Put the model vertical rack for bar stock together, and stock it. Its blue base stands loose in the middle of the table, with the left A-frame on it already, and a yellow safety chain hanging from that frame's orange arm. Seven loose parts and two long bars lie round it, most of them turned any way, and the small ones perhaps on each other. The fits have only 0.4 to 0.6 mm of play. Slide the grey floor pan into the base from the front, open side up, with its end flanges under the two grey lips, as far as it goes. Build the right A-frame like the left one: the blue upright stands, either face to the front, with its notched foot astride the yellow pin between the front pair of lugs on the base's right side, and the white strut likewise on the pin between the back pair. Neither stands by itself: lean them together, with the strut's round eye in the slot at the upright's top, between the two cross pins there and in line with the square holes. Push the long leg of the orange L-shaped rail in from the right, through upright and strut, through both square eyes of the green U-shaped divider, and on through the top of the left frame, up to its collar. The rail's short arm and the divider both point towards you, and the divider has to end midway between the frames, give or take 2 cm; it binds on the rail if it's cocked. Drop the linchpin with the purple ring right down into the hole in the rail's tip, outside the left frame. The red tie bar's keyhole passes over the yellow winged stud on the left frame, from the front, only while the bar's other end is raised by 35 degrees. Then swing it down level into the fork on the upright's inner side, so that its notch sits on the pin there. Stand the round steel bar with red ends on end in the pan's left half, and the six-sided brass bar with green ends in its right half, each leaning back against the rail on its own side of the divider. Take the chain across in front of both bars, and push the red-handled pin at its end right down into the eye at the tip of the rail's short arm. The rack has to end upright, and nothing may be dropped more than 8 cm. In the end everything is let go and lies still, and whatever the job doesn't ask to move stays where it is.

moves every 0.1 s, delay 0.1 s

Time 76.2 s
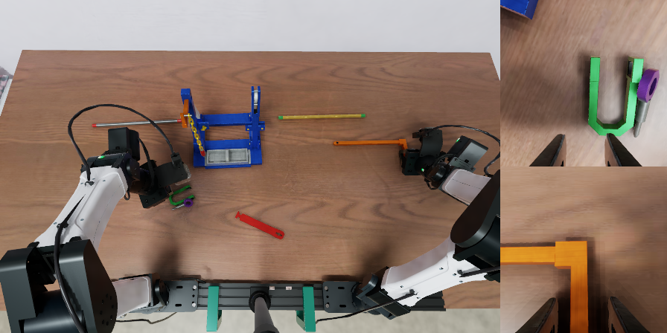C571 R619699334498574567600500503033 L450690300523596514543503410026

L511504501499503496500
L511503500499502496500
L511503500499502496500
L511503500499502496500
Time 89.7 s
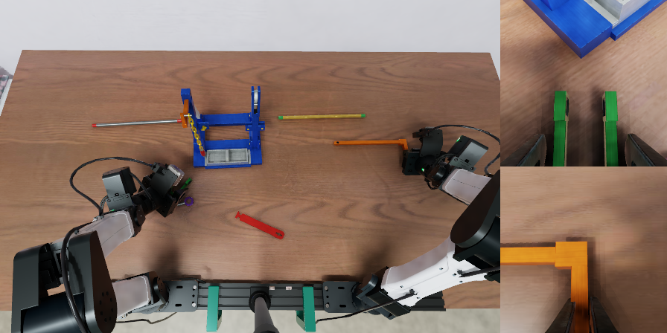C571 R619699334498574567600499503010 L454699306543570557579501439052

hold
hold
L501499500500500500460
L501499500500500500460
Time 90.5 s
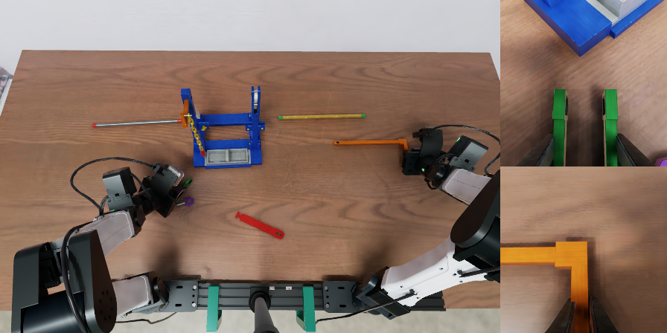C571 R619699334498574567600499503010 L454699306543570557579501439037

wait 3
R496477502 L503478506501499501490
R493454505501500499491 L507457512502498502490
R480438511500499498491 L521443517501492502490
R469435518499500499491 L532438521499485503490
R459444515495500500491 L537444512494477501490
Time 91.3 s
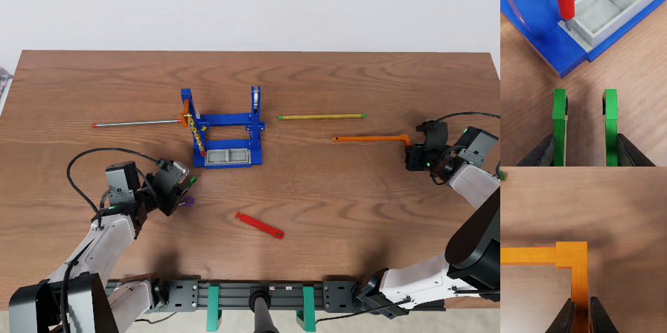C571 R613686333495576564600501506010 L461689305544573553578499437037

R457451512493502501491 L532448508493470500490
R459453510493504499491 L524449510494464500490
R461450511495504498491 L520448513496462501490
R461449511496505497491 L517443522498461501490
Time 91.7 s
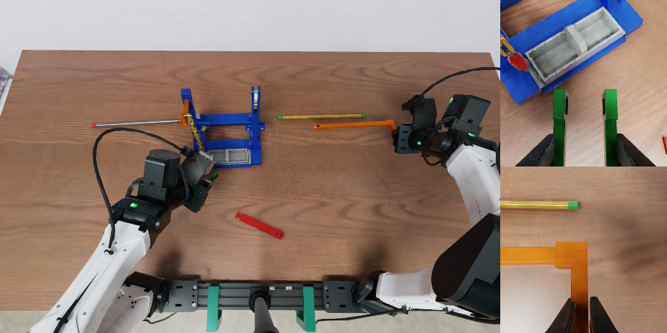C571 R597672335491582557599504510010 L475676303536579550585495447037

R461449510497505496491 L516438529501462501490
R466459510497505496491 L513444536502467501490
R472468511497506496491 L510450537504472501490
R478478511496506496491 L508457535504477501490
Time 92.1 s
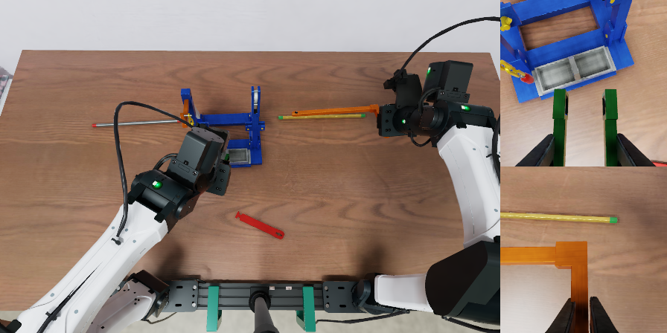C571 R581656337491585552599503512010 L485660306519584551596495472037

R481486511497506496491 L509460535503481501490
R483495511497505497491 L510460538502484501490
R485501509496505497491 L511463538502486501490
R485502510497505497491 L510466541502487501490
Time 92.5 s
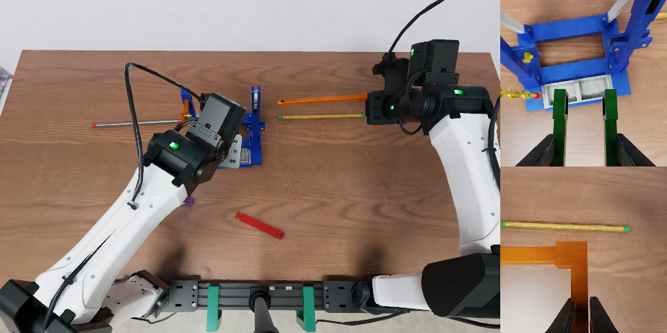C571 R571646339493586551599502510010 L489648317507586551599497490037

R484503511498504497491 L507468542502487501490
R485505511498504498491 L505472542502488501490
R492507509497504498491 L504481540502490501490
R499509507497504498491 L500489537502490501490
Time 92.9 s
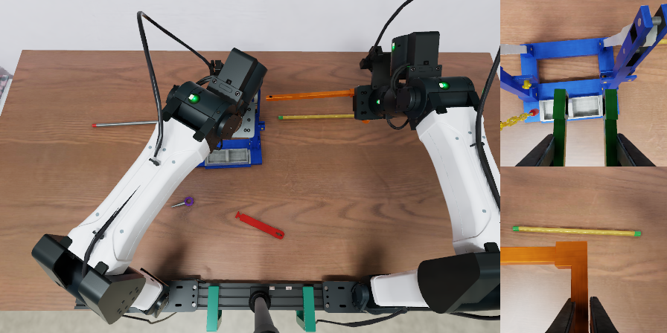C571 R564644340494586551599501510010 L494640327503588548600498498037

R503509506497504498491 L497495532502491502490
R503509506497503498491 L496501524502493502490
R503509506497503497491 L495503519502494502490
R503509506498502497491 L494504516502494502490
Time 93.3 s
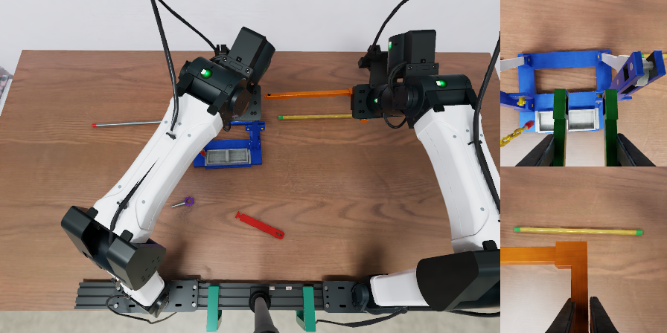C571 R564644340495586551600501508010 L495641334501589546600498501037

R502509504498502498491 L494503516503494502490
R501505502 L495503515503495502490
R501502502 L495504516503495502490
L495505516503495502490
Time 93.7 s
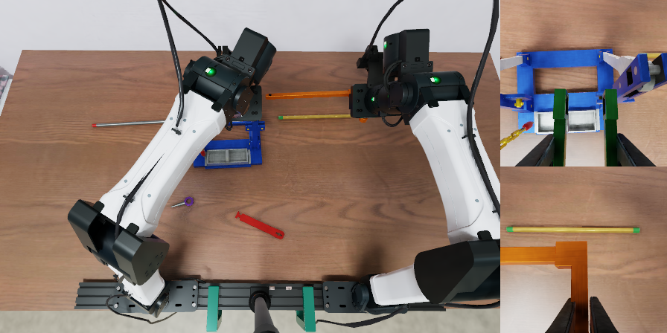C571 R564646341497587549600500506010 L496643335500589545600499502037

L494505515503495502490
L493503513503495502490
L493502512503495502490
L492502511502495502490
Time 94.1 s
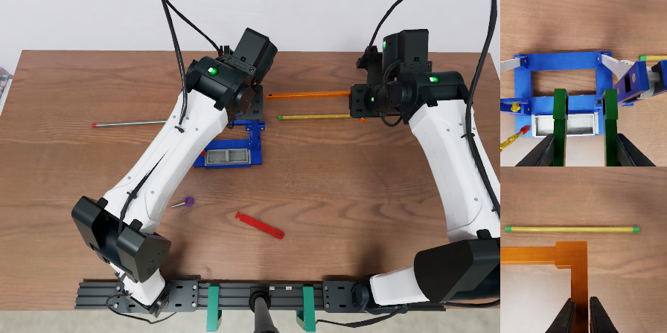C571 R565646341498587549600499506010 L496644336500589545600498502037

L492502511502495502490
L492502511502495502490
L493502511502495502490
L494500509503496502490
L496497507503497501490
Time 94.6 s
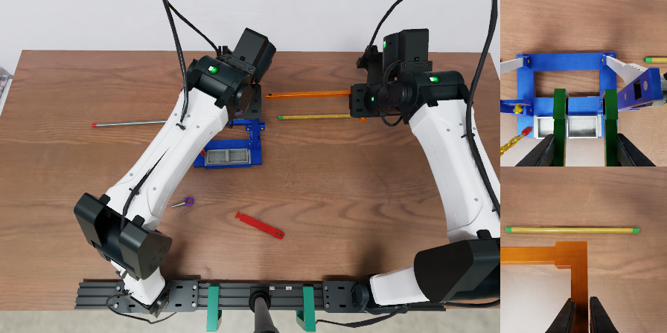C571 R565646342497587549600499506010 L495645337498589545600500504037

L498495504503498500490
L499496502
L500496501
L500497500
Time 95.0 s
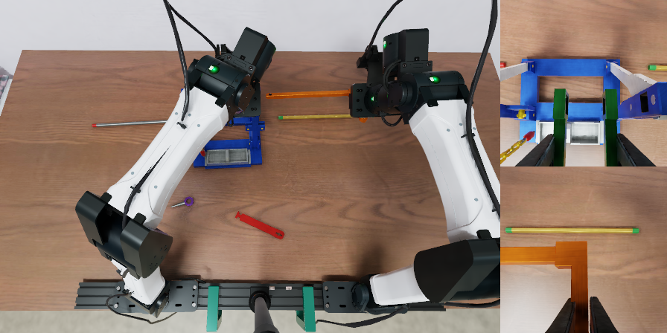C571 R565646342497587549600499506010 L494645339496588546600501507037

L501497500
L501497500
L501497500
L500498500
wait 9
R497500500
R494499501501499500491
R491499502
R491499501
R494500500
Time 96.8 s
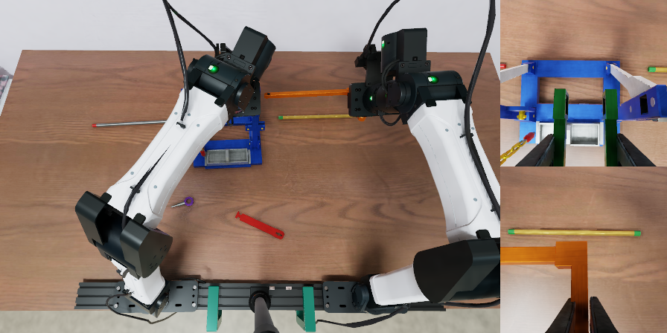C571 R563646342497587550600499507010 L494645339496588547600500507037

R497500500
R498500499
R498500499
R498500499
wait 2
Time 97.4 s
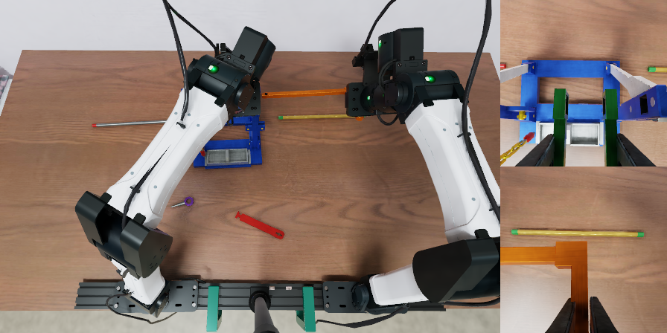C571 R562646342496587550600500508010 L494645339496588547600500507037

hold
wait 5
R499500499501500500491
R498500498
R496500497502500500491
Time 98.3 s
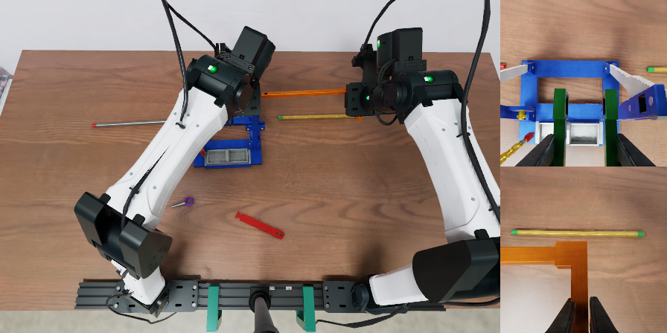C571 R562646342497587550600499507010 L494644339497588547600500507037

R495500497
R494501496
R494502494
R492502494
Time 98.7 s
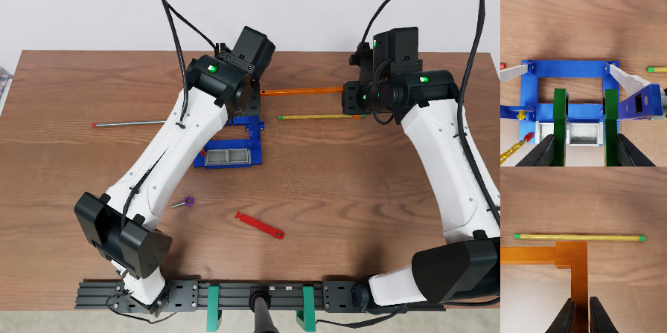C571 R561645343497586552600499507010 L494644339497588547600500507037

R491502494
R491502494
R491503494
R492503494
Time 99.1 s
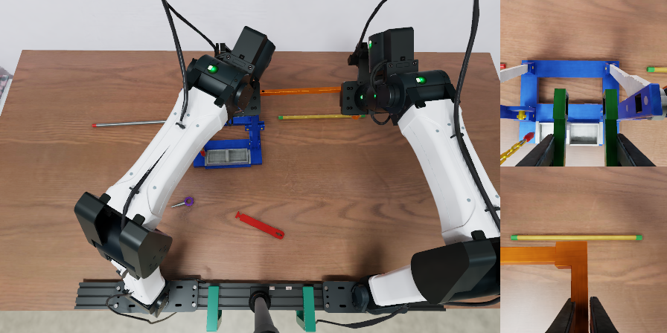C571 R560645343500585552600497505010 L494644339497588547600500507037

R492503494
R492503494
R492503494
R492502494
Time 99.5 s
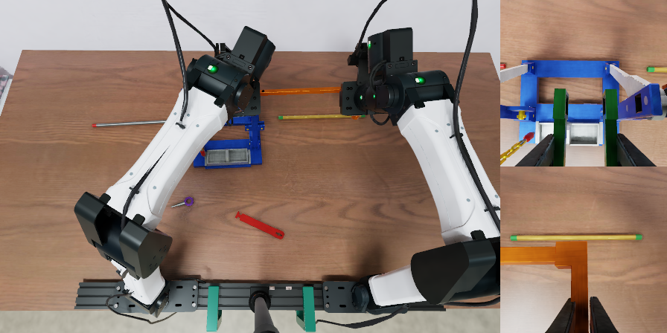C571 R560645343501585552600497504010 L494644339497588547600500507037

R492501495
R492500496500497501491
R493500497500497501491
R493500497500497501491
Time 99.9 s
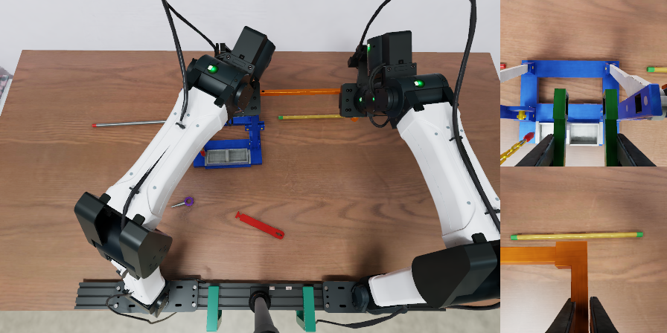C571 R560646342501585552600497503010 L494644339497588547600500507037

R493500498500496501491
R493500498499497501491
R493500499499497501491
R494500499500497501491
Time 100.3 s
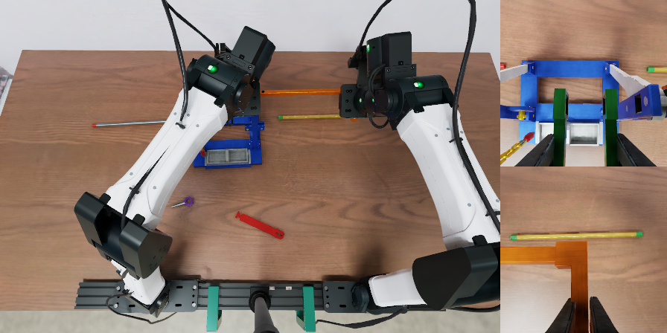C571 R560646342501585552600497503010 L494644339497588547600500507037

R494500499500497501491
R494500499499497501491
R494500499499497502491
R494500499500497502491
R494500499500497502491
R494500499499497502491
R495500499499497501491
R495500500500497501491
R495500500500497502491
R495500499500497502491
R500502502500497502491
R506503505
R505503505
R507504504
R510504503
R513504501
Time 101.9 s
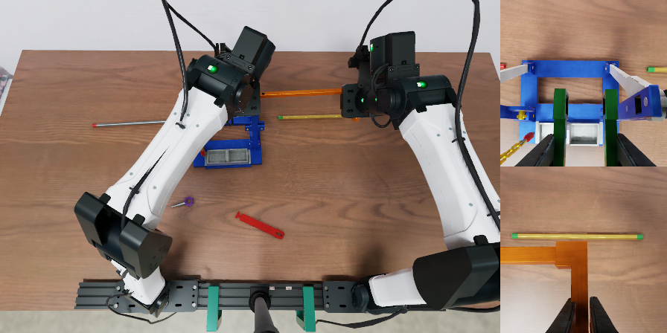C571 R560645342499585553600497507010 L494644339497588547600500507037

R515504499
R516503498
R518501497
R520500496501504500491
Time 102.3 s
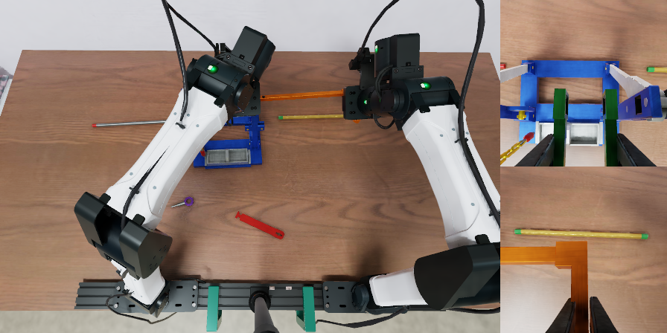C571 R561647341495586551600500510010 L494644339497588547600500507037

R522499496501504499491
R522499498501505499491
R531499502502511495491
R537500504502515493491
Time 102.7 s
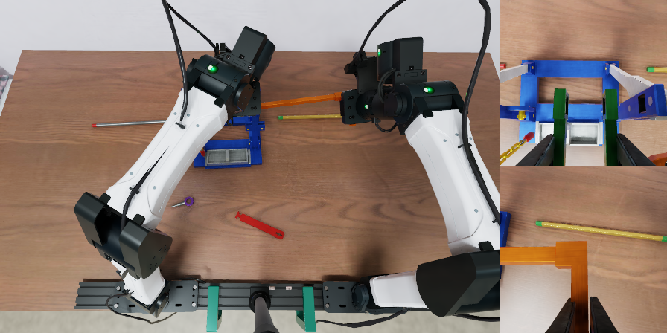C571 R557646339484585550598506520010 L494644339497588547600500507037

R540501505502516492491
R540500507502517492491
R541499507502517491491
R538499506501516491491
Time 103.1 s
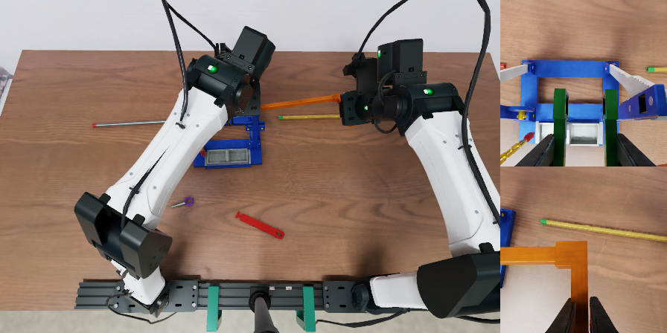C571 R557647339483585550598507521010 L494644339497588547600500507037

R533500505501514491491
R525499504501511492491
R518499503501508493491
R514499502501506494491
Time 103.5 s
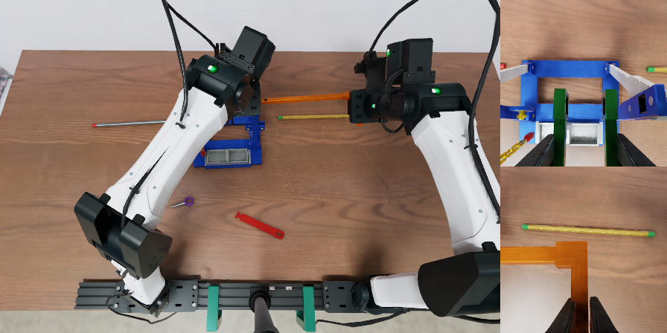C571 R562647340490585551599505512010 L494644339497588547600500507037

R510499501501504495491
R506499501500502497491
R503499500
hold
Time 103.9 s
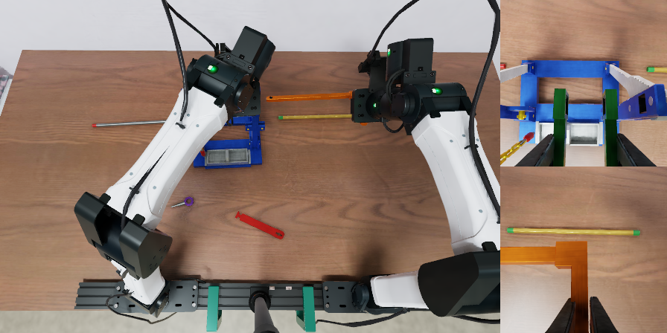C571 R565647340496585552600500508010 L494644339497588547600500507037

hold
hold
hold
R496499501
R493498502501500500491
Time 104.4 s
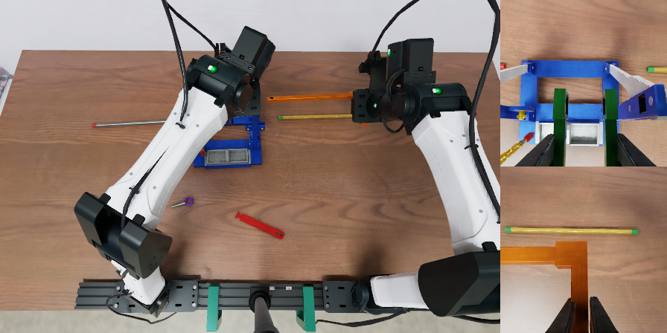C571 R565647340496585552600500507010 L494644339497588547600500507037

R491498503502501501491
R491498503
R491498502
R492499502
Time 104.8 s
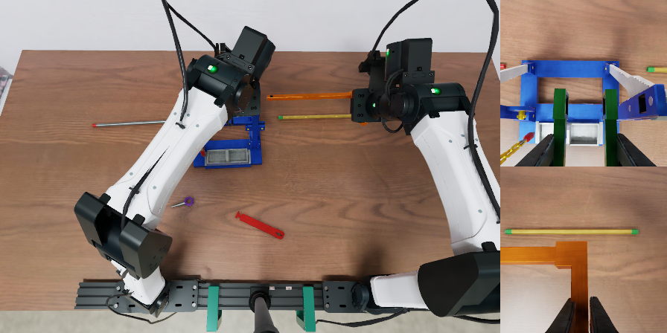C571 R565647340497585552600500506010 L494644339497588547600500507037

R494498502
R494498502
R494498502
R494498502
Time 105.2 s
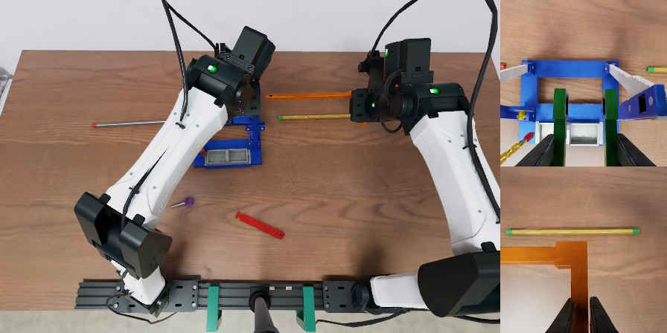C571 R565647340497585552600500505010 L494644339497588547600500507037

R495498502
R497499501
hold
hold
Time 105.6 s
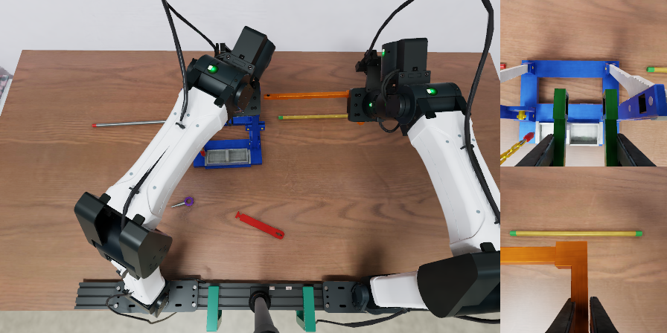C571 R563646340496585553600500506010 L494644339497588547600500507037

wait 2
R497499501
R495498502499500499491
R493497503
R495498504
R498503503
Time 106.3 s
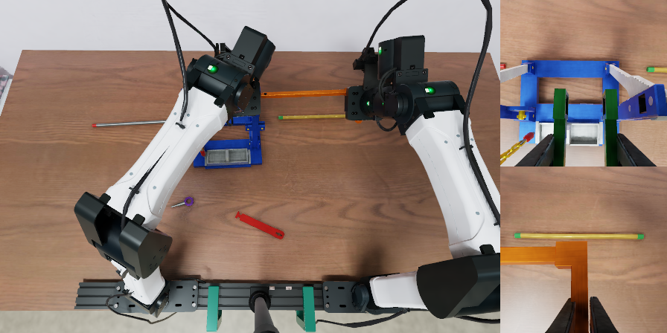C571 R561644341497584554600500507010 L494644339497588547600500507037

R501506501497500499491
R501507501497500499491
R500507502497500499491
R500507502
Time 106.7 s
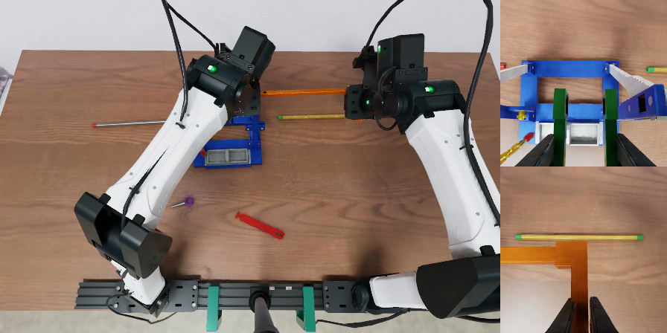C571 R561644341497584554600500506010 L494644339497588547600500507037

R500506501
R500503500
hold
hold
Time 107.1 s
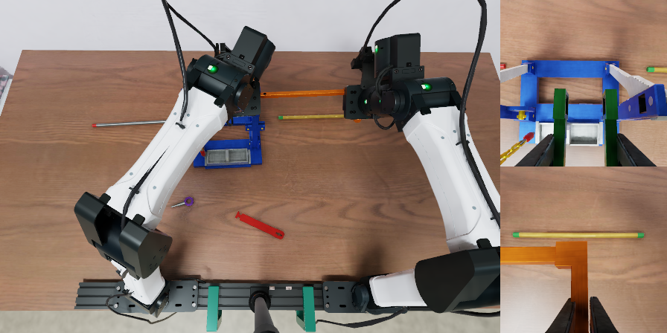C571 R561645341498585553600499506010 L494644339497588547600500507037

hold
R498500500
R496500500
R495500501
R495500501
R497500500
hold
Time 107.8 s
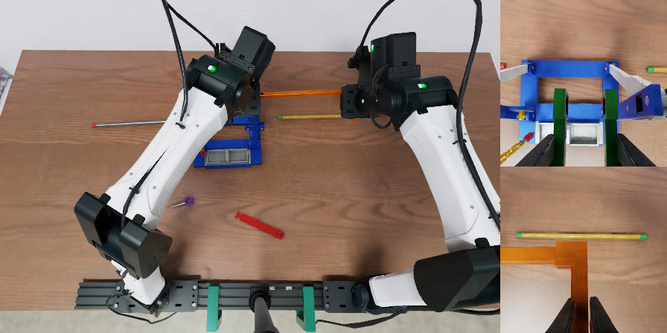C571 R560645342497585553600499507010 L494644339497588547600500507037

hold
hold
R493500499 L493501500
R487500499499500502491 L486501500
R483500499 L481500500
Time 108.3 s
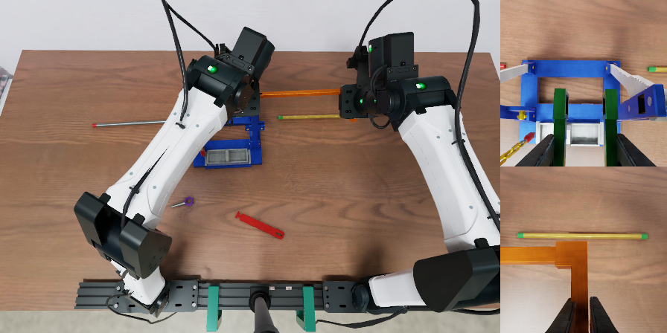C571 R558645341498585553600499507010 L493645339496588547600500507037

R482501499 L480496499502501500490
R481500499 L482495498503501500490
R482500499 L483496498
R489499500 L488497499
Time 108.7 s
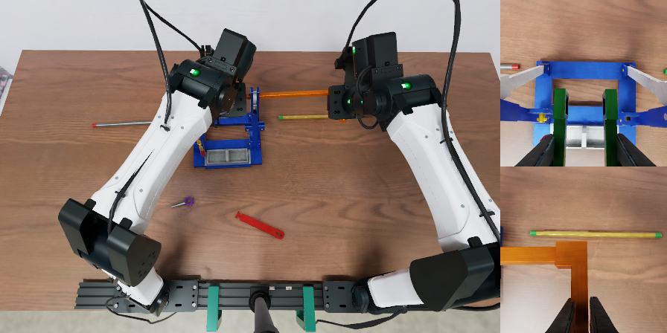C571 R552645341496585552600500508010 L486646339495588548600501508037

R490499500 L495498499
R491499500 L500498499
R489499500 L502497499
R492499500 L501497499
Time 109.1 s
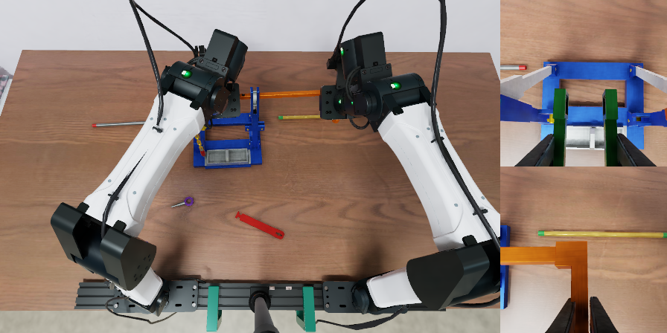C571 R548645341496586552600500507010 L484646339495588548600502508037

R494499500 L501497499
R493499500 L501497499
R492499500 L501497500
R491499500
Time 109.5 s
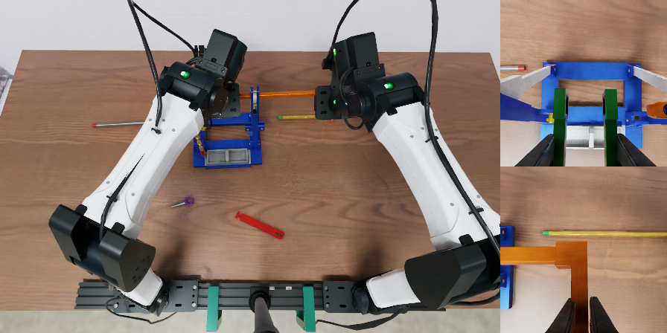C571 R546645341497586552600500507010 L484646339496588548600501507037

R494499500501501500491
R496499500
hold
hold
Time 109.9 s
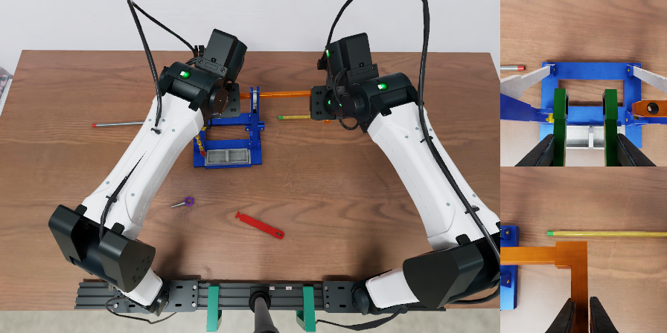C571 R544645340497585552600500506010 L484645339496588548600501507037

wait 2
L503500500
L506500499501501499490
L509501499
L509502498
